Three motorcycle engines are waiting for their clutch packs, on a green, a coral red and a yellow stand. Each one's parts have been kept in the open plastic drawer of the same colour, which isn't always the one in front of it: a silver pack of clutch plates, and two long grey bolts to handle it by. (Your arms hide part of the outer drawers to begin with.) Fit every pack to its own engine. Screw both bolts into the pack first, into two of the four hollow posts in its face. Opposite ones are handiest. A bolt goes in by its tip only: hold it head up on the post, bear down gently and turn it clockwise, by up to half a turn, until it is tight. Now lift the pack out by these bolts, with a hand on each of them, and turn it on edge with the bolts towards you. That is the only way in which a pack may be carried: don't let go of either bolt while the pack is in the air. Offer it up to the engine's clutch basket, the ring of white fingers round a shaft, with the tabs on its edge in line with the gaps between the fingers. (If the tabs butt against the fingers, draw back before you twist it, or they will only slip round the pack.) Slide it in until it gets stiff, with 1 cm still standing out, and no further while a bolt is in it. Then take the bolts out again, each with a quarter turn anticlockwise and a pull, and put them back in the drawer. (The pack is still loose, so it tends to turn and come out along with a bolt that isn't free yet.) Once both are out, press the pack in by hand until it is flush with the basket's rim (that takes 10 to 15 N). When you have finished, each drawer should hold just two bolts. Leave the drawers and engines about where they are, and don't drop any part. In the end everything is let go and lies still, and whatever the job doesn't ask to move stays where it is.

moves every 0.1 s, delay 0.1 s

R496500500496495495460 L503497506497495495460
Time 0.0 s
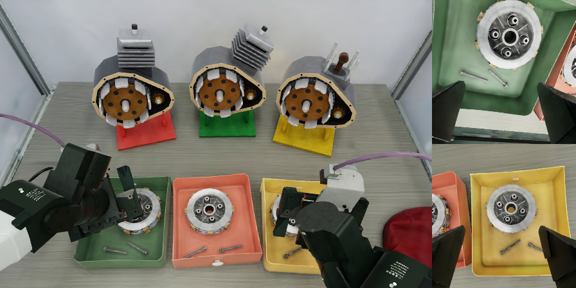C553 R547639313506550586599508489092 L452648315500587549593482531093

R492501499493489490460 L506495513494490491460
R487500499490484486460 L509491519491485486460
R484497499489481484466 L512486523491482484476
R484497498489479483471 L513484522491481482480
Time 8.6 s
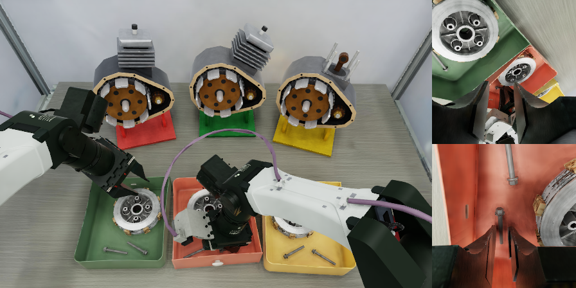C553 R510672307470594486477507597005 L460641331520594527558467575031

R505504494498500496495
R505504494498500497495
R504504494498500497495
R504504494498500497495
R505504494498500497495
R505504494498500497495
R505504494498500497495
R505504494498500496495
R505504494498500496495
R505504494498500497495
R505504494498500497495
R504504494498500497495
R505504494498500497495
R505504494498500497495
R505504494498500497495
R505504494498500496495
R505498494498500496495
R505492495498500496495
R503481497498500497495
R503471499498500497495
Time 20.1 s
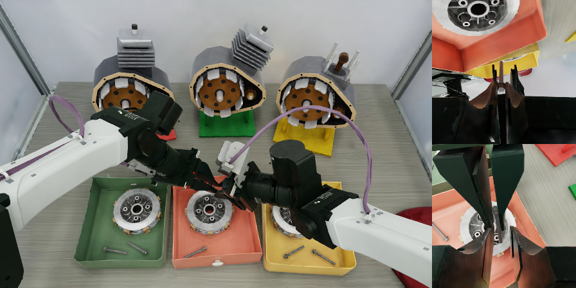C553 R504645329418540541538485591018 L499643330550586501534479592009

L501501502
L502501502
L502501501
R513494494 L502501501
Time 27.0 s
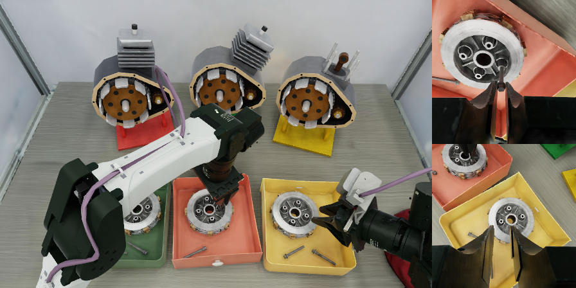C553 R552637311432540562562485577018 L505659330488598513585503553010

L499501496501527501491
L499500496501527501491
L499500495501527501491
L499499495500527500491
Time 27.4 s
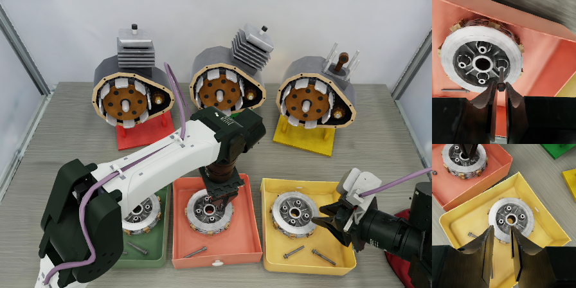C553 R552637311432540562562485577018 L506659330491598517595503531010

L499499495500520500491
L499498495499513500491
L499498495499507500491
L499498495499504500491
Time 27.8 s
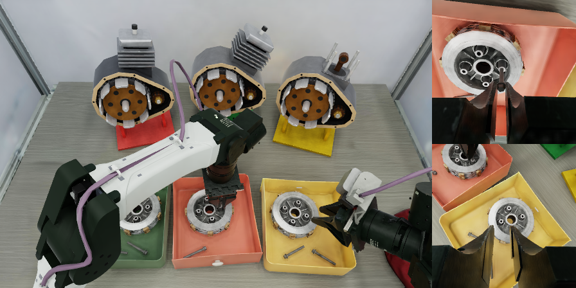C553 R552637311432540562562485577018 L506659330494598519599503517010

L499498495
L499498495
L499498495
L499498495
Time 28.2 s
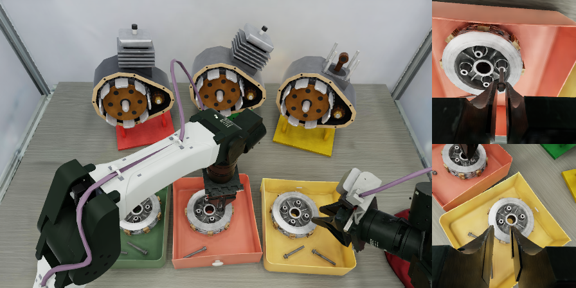C553 R552637311432540562562485577018 L506659330494598519599503515010

L500499496
L500499496
L500499496
L500499497
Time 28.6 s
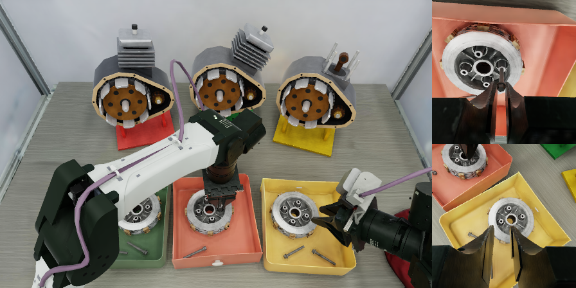C553 R552637311432540562562485577018 L505659330494598519599503514010

L500499497
L500499497
L500499497
L500499497
L500499498
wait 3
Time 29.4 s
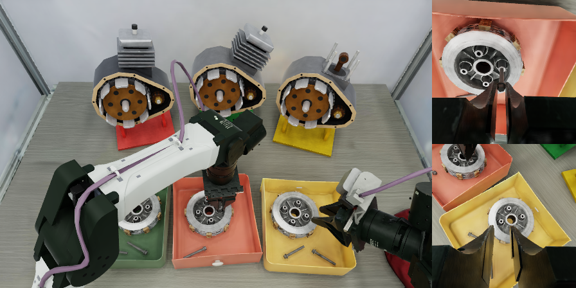C553 R552637311432540562562485577018 L505659329494598518599503514010

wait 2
L500499501501508500491
L500500501501515500491
L500501501501522500491
L501502502501526500491
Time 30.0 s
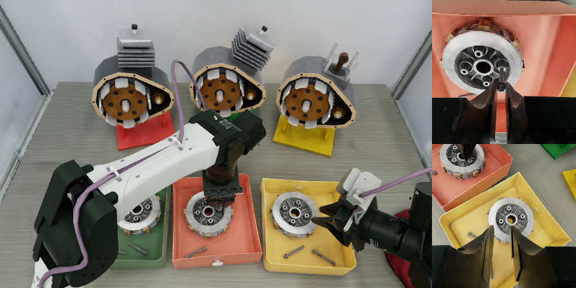C553 R552637311432540562562485577018 L505659328496598518600504505010

L501503504502528499491
L502503505502529499491
L502503505503529499491
L502503506502530500491
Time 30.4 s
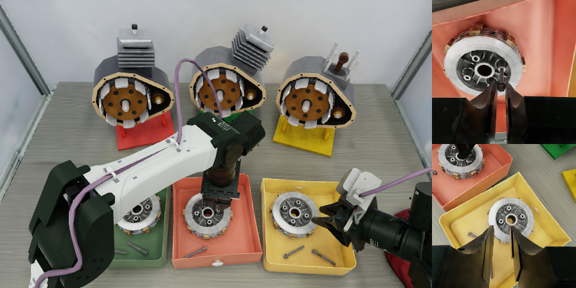C553 R552637311432540562562485577018 L505659327500598518598503483010

L502503506503530500491
L501503506503530500491
L501503507503529499491
L500503507503529499491
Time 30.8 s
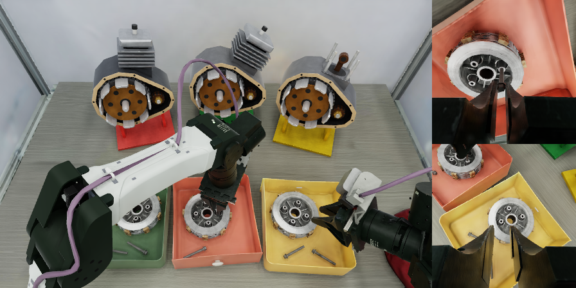C553 R552637311432540562562485577018 L505659326505598517590503457010

L501503509503530499491
L502503510503530499491
L502503511503530499491
L502503511504529498491
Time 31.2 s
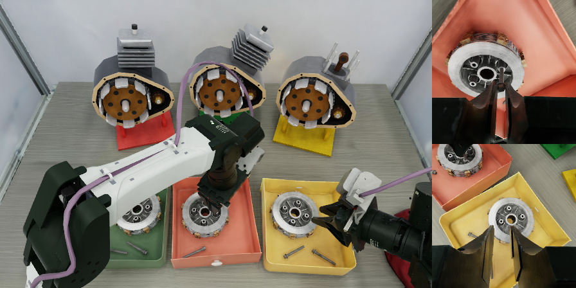C553 R552637311432540562562485577018 L504659326509599514574503433010

L502503512504529498491
L503503511503529498491
L504503512503530498491
L504503511503530497491
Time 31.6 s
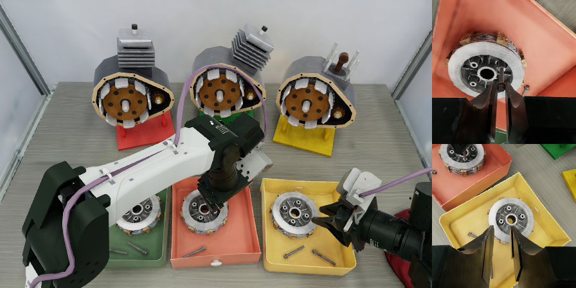C553 R552637311432540562562485577018 L503659326512599512556503417010

L504503511503530497491
L505503511503529497491
L505503511502522497491
L505503511502514497491
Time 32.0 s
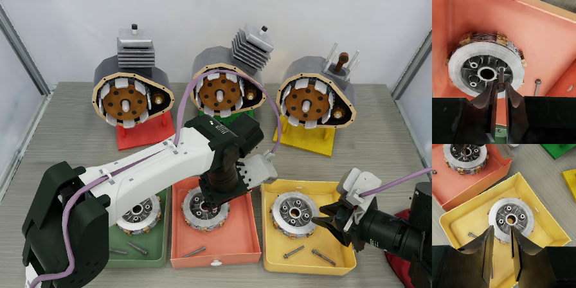C553 R552637311432540562562485577018 L503659326515599508530503405010

L505503511502507497491
L505503511502504497491
L505502511502502497514
L505500511502501497514
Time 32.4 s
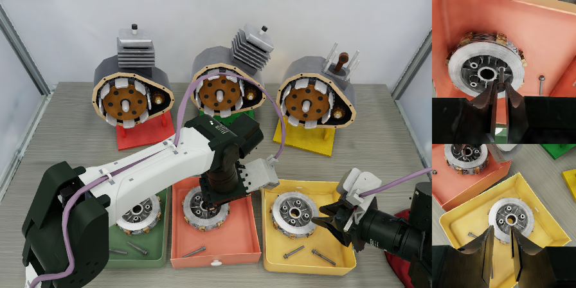C553 R552637311432540562562485577018 L503659325515599507524503403010

L506500511502500497513
L507500510502500497500
L504496509502499498500
L501492507
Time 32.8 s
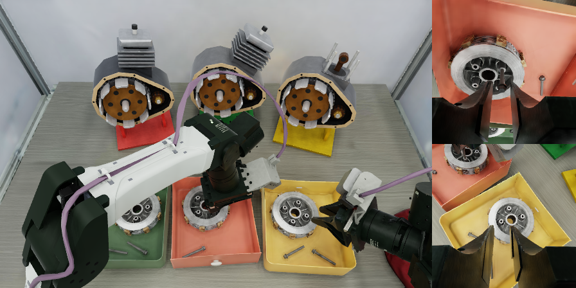C553 R552637311432540562562485577018 L504658326517598507522503402022

L499484507
L497477506
L497480506502498499500
L497487505
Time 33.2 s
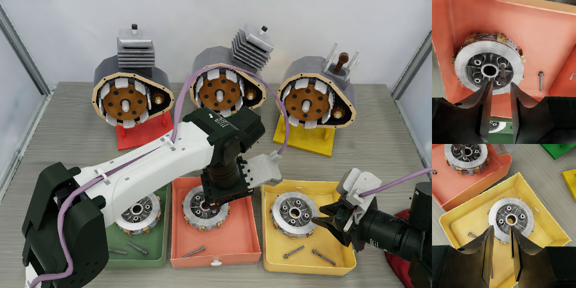C553 R552637311432540562562485577018 L504653326517598507521503402022

L497494505
L498494506502497498500
L499494507502497498500
L499494507502498498500
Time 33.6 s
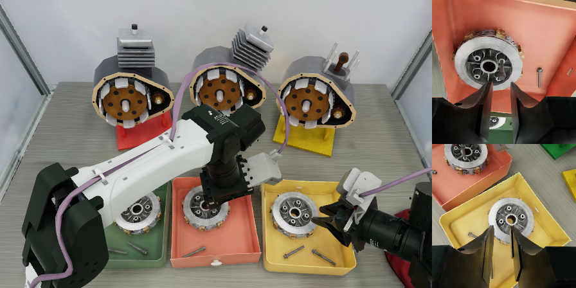C553 R552637311432540562562485577018 L503653326516598506521503402022

L499494507502498498500
L501494506502498498500
L502495504502499498500
L503496503
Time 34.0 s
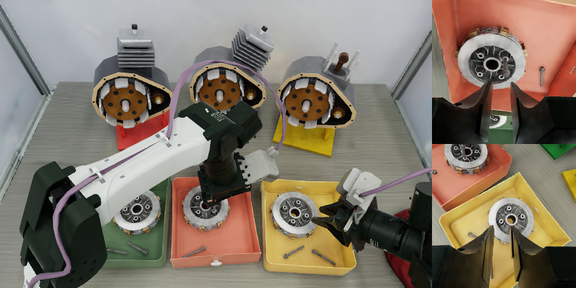C553 R552637311432540562562485577018 L502652327517598507522503403022

L503499502
L502500502
L502501501
L502501501
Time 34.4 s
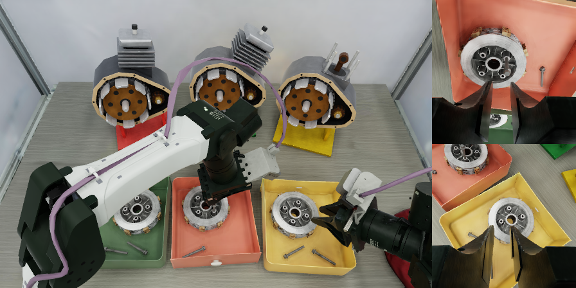C553 R552637311432540562562485577018 L503652327518598508523504403022

L501502501
L501502500
hold
hold
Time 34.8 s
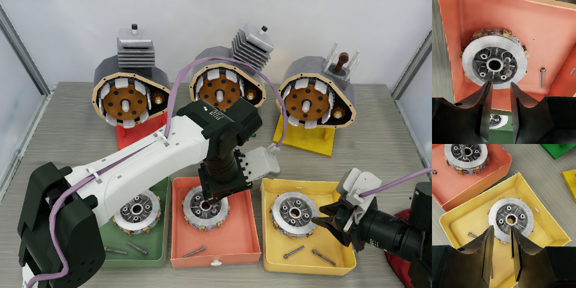C553 R552637311432540562562485577018 L503651328519598509523504403022

L500502499
L500502499
L500502499
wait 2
R487504498498494496500 L487494498500493500508
R473508496497488493500 L474485496501486499508
R472509496496488492500 L471483496501484499506
R470511496495487490500 L464476497503481498500
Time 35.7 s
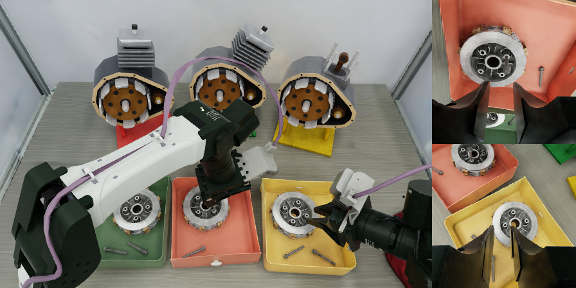C553 R545637310427542554553484584018 L499650326518598509531503405030

R474515497495489487500 L463474499504479497500
R478511498496490488500 L466484496502482500500
R475512497496488487500 L464483497502480500500
R475514498495488486500 L463483498503479500500
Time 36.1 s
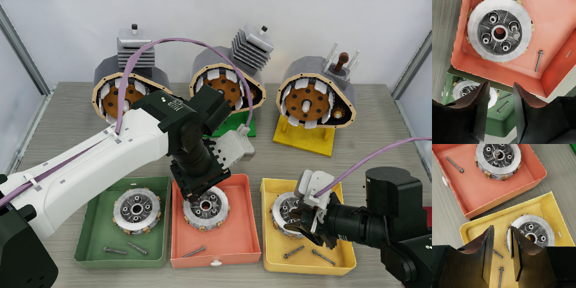C553 R537640309424551542540486590018 L490641326522596516547504412030

R478513497496490487500 L465488496502481501500
R475514495496488487500 L461484497502480501500
R476515495496488486500 L461482497503479500500
R478513497496489488500 L464487496501481501500
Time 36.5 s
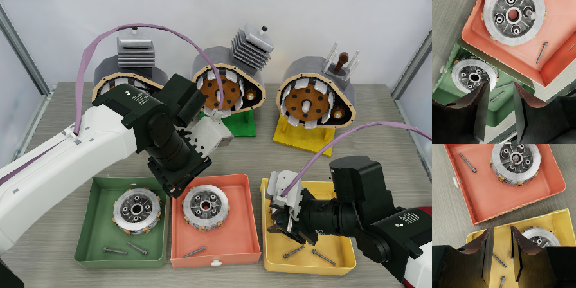C553 R529642308424558530528487595018 L482635326521595521561504421030

R475515497496487487500 L460486494500480502500
R475516495495486486500 L459484493500479502500
R478513495496488487500 L462490492499481502500
R476515493496486487500 L459488490499480502500
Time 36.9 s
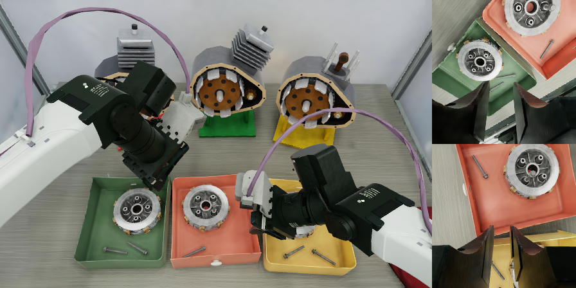C553 R517645309427567514511490599018 L471628326519594529577504436030

R477517491495486486500 L457486490499479502500
R480515492496487487500 L462490491498481503500
R477518491495485486500 L459488491499480502500
R477519488495484485500 L459487490499479502500
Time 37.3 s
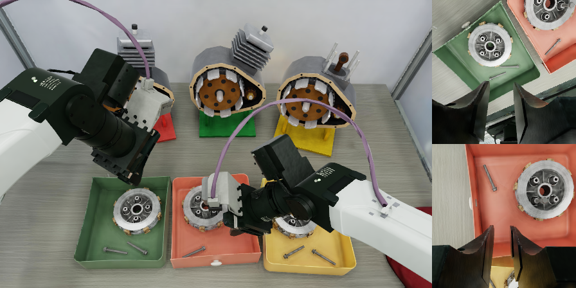C553 R508648308432573502497494600018 L462622325516593533587502451030

R480516490496486487500 L464488491499481502500
R478519487495485486500 L461485491499480502500
R480521485494484485500 L460482492500479501500
R482518487495485486500 L464484494500482501500
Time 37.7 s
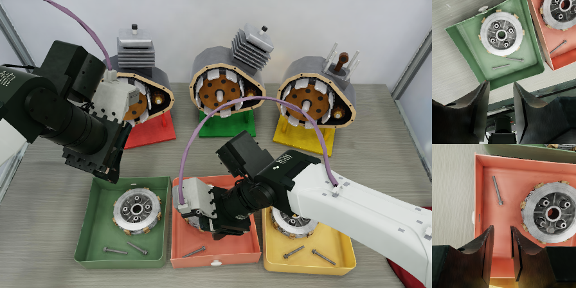C553 R500651308438578491484499599018 L453617324512593536594501466030

R483522485495485487500 L474489495500487502500
R489523482496487487500 L486495496499493503500
R489521484496487488500 L493500497498497504500
R494517487497490490500 L494502499498498504500
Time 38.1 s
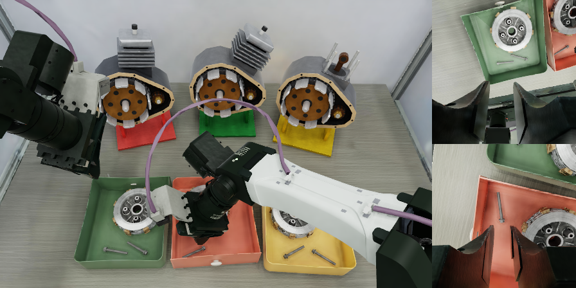C553 R490656306446582479470505595018 L446613323509592538598500478030

R500517488498493491500 L494502500499499504500
R505517490499496492500 L494503500499499504500
R504517491499496493500 L495503500499499503500
R503519491499496494500 L497503500
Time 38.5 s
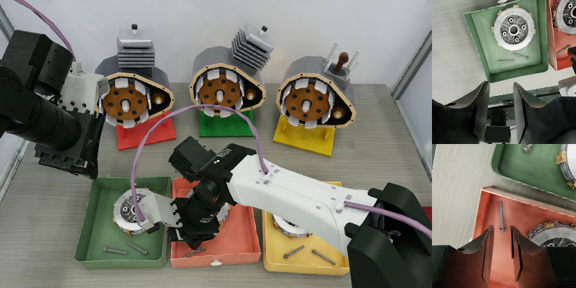C553 R488658304450583476467507594018 L445613323506592538598502479030

R503520491499497494500 L498503501
R502518492500497495500 L500503501
R501518493500497496500 L500502501
R502519492500497495500 L501502501
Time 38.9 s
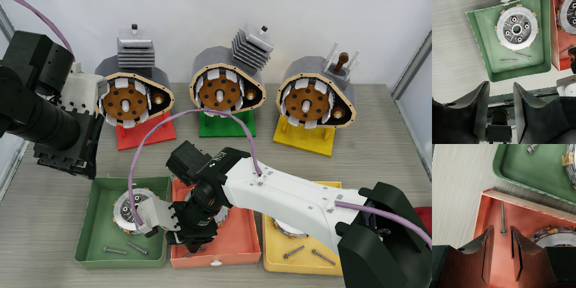C553 R487660304450583475466507594018 L445614323505593537598503480030

R504519492499498495500
R506517492499498495500
R506514492499498495500
R506513492499498495500
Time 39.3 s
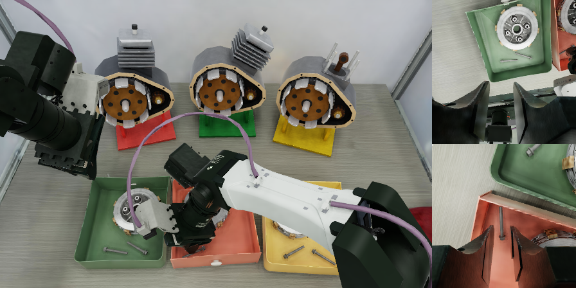C553 R487662304450583475465507593018 L445614323505593537598503480030

R506512492499498495500
R507513492499498495500
R506512493499498495500
R506509495500499496500
R504504498
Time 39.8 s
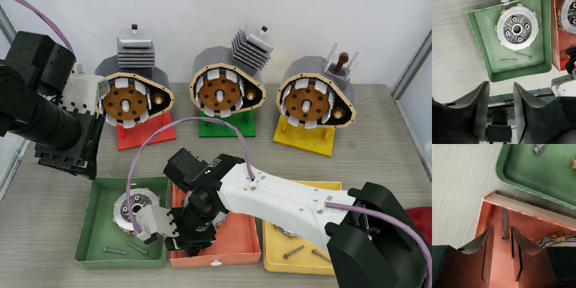C553 R487665302453584474464509593018 L445614323505593537598503480030

R503500499
R501498500
R500497500
R500497499
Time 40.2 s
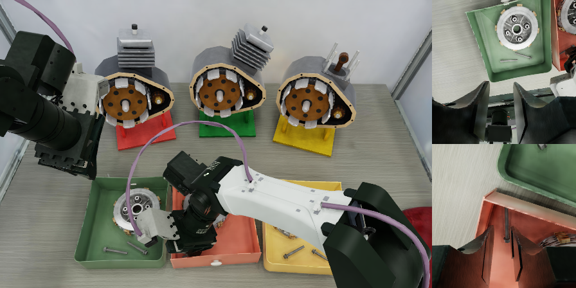C553 R488666302455585474464510593018 L445614323505593537598503480030

R500497499
R500497499
R500497499
R500497499
R500497500
R500497500
R501502502
R501507504500499500500
R501508504
R501511504
R501514504
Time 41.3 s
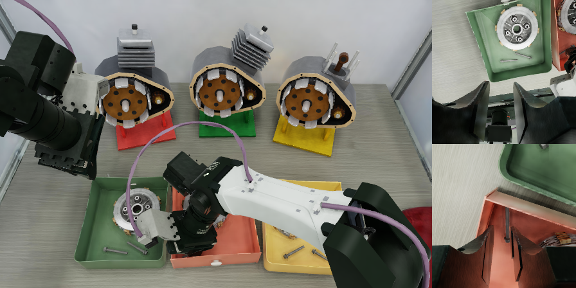C553 R488666302455585474463509593018 L445614323505593537598503480030

R501517504499499500500
R500518506
R499520507
R499521506500499501500
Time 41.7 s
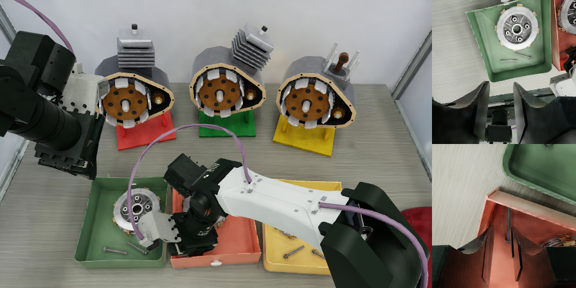C553 R489668302456586473462510592018 L445614323505593537598503480030

R499519505
R498515505
R497512506
R497511505
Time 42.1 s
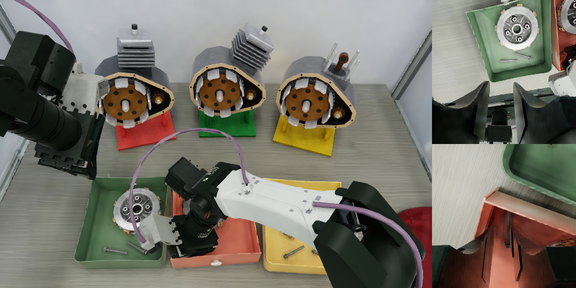C553 R489670302456586473461509592018 L445614323505593537598503480030

R498511505
R499511504
R499510504
R500505503
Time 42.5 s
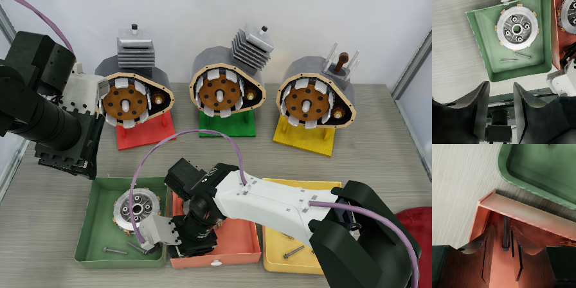C553 R488672302456586473461509592018 L445614323505593537598503480030

R500505503
R500505502
R500505502
R500505502
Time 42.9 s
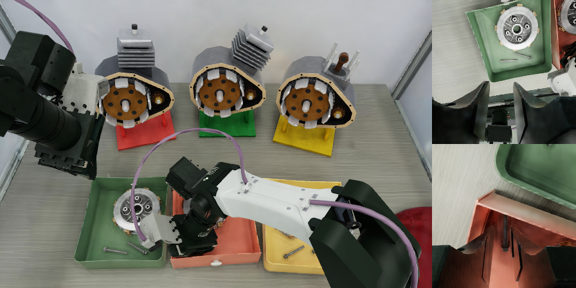C553 R488671302455585472461510592018 L445614323505593537598503480030

R500505502
R500505502
R500505502
R500505502
R500505502
R500505502501500499482
R500505502501500499482
R502505500500500499489
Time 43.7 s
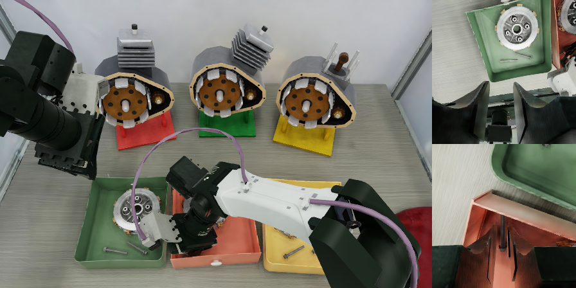C553 R488672303454584473461508592008 L445614323505593537598503480030

R504504497
R503505497
R503505496
R503504497
R503504497
R503504497
R503504497
R503504497
R503504497
R503505497
R503504497
R503504497
R503504497
R503504497
R503504497
R503505497
R505498497
R506492498
R508483500
R511473502
R510463506496504499496
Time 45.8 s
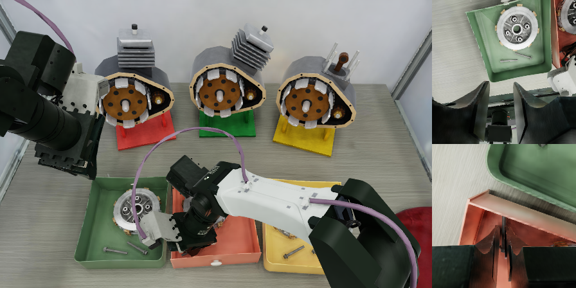C553 R488672304454584473461508592004 L445614323505593537598503480030

R507454510493508502496
R502449512489513506496
R499448508485517509496
R498449504481519511496
